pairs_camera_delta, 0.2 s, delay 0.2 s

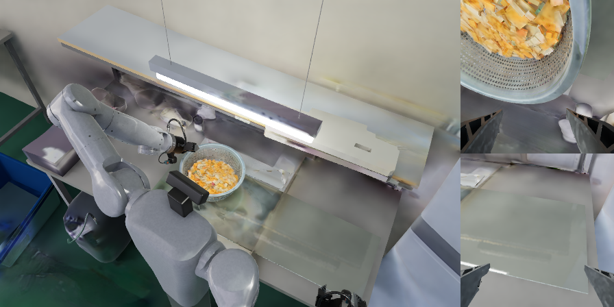R 335 420 1150, 25 -24 94, 95 22 -20, 82. L -156 -31 1537, 50 7 86, -85 -12 51, 59. Camera 1325, 0 -62 -78

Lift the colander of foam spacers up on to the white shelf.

L: position x=-33 y=+18 z=+22 rotation rx=-15.6 ry=+6.4 rz=+11.1 grip=-9
